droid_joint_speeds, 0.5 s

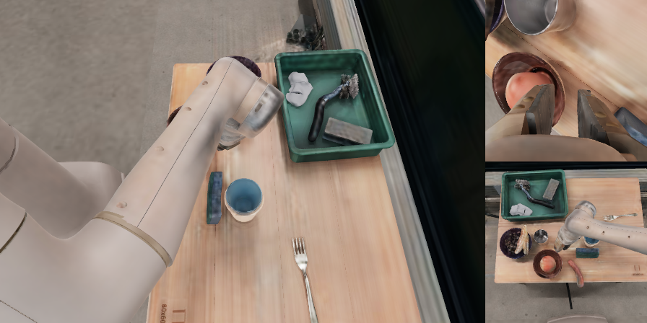R joints -16 52 71 88 -32 66 -151, 473 74 91, -18 34 -93, 43 -82 -38, 27. Camera 502 -329 754, 4 45 -89, 100 -7 0

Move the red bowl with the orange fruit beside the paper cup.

[-0.02, 0.00, 0.02, 0.06, -0.01, -0.03, 0.02, 0.84]
